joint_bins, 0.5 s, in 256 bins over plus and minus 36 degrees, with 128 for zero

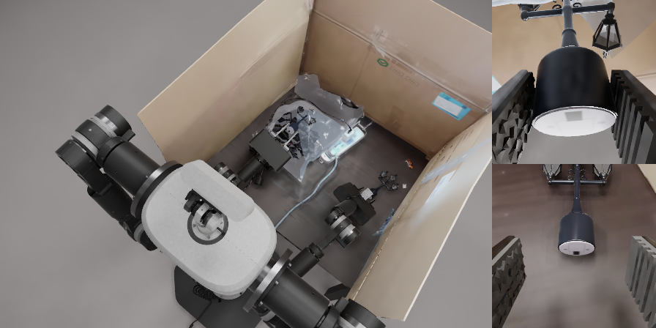R joints 96 -112 -85 -106 -27 63 5, 490 -267 84, 69 -19 -69, -26 -96 0, 50. L joints 94 111 92 79 28 28 11, 493 81 171, 95 -15 26, 7 95 30, 34. Camera -102 -191 1559, 27 21 -94, 62 -78 0

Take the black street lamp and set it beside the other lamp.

128 128 128 128 128 128 128 158 119 127 142 126 129 110 150 0
